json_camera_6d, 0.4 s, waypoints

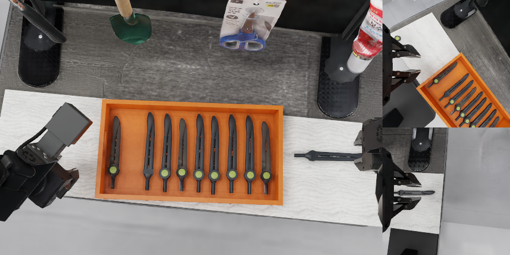R 301 43 896, 1 15 99, -2 99 -15, 26. L -220 70 869, 10 -3 99, 76 65 -6, 30. Camera 950, 0 -21 -98
{"right": {"position": [0.301, 0.043, 0.896], "rotation": [1.000, 0.022, -0.016, -0.024, 0.988, -0.153], "gripper": 0.026}, "left": {"position": [-0.220, 0.070, 0.869], "rotation": [0.643, -0.761, -0.086, 0.759, 0.648, -0.062], "gripper": 0.030}}

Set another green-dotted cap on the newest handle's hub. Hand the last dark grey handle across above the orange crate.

{"right": {"position": [0.302, 0.042, 0.896], "rotation": [1.000, 0.022, -0.016, -0.024, 0.988, -0.154], "gripper": 0.025}, "left": {"position": [-0.263, 0.073, 0.872], "rotation": [0.760, -0.650, 0.023, 0.648, 0.754, -0.107], "gripper": 0.031}}
